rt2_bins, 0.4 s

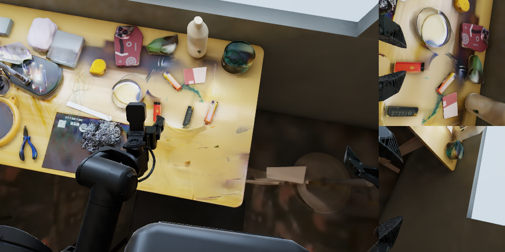R 375 -438 164, 74 32 -59, 40 -92 1, 95. L 354 199 57, 61 11 -79, 17 -99 0, 46. Camera 179 31 928, 19 3 -98, 17 -98 0

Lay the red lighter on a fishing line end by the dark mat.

0 128 128 128 128 128 128 0 134 114 111 127 128 127 134
